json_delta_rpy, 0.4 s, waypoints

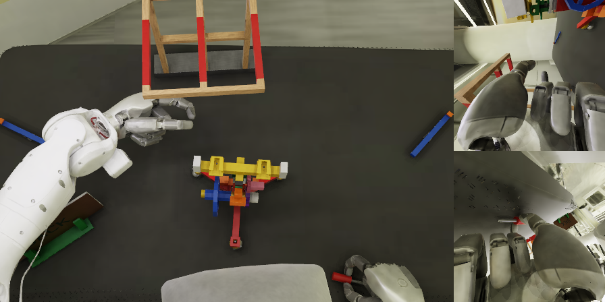R 230 -217 12, 12 49 -87, -97 24 0, 13, tips -45 -81 193, -43 -99 194, -28 -73 100, -8 -77 94, 10 -85 84. L 507 115 198, -17 -98 -13, 76 -5 -65, 25, tips -48 76 193, -47 108 191, -28 77 99, -7 79 94, 11 85 83. Camera 170 35 1015, 32 1 -95, 2 -100 0

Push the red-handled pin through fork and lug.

{"right": {"position": {"x": 34.8, "y": -6.4, "z": 34.2}, "rotation": {"roll": 5.3, "pitch": 3.1, "yaw": 2.6}, "grip": 0.00, "middle": {"middle_x": -0.1, "middle_y": -0.1, "middle_z": -0.1}}, "left": {"position": {"x": 4.4, "y": -10.3, "z": -7.8}, "rotation": {"roll": 0.3, "pitch": 0.1, "yaw": -0.1}, "grip": 0.28, "thumb": {"thumb_x": 0.4, "thumb_y": 0.8, "thumb_z": -0.3}, "index": {"index_x": 0.3, "index_y": -0.7, "index_z": -0.3}, "middle": {"middle_x": 0.0, "middle_y": 0.0, "middle_z": 0.1}, "ring": {"ring_x": 0.0, "ring_y": 0.1, "ring_z": -0.1}}}
